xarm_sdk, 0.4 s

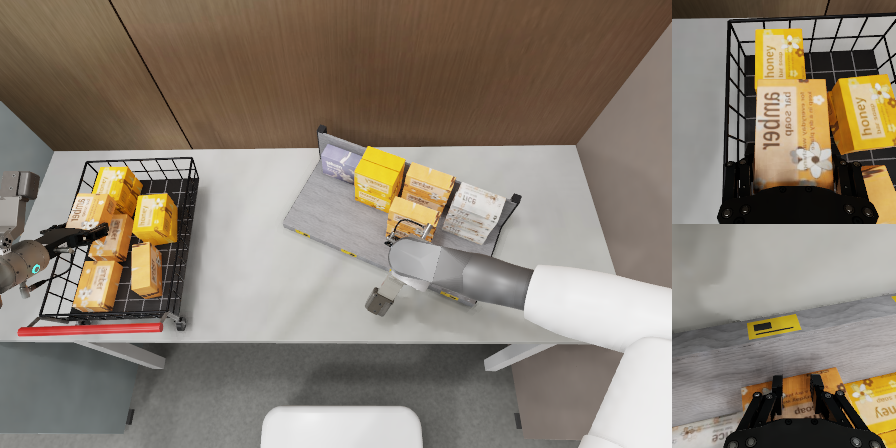R 508 -144 43, 49 -3 -87, 42 88 21, 26. L 498 490 170, 71 -3 -71, -4 -100 0, 63. Camera 139 -25 879, 45 3 -89, 0 -100 -3
right.set_servo_cartesian([508.0, -143.6, 43.2, 166.7, 26.4, 148.5])
right.set_gripper_position(306)
left.set_servo_cartesian([498.5, 489.8, 170.2, -179.7, -45.1, -2.5])
left.set_gripper_position(740)

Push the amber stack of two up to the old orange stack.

right.set_servo_cartesian([523.0, -149.8, 42.1, 166.6, 26.4, 148.4])
right.set_gripper_position(301)
left.set_servo_cartesian([498.3, 489.9, 169.9, -179.7, -45.0, -2.5])
left.set_gripper_position(257)
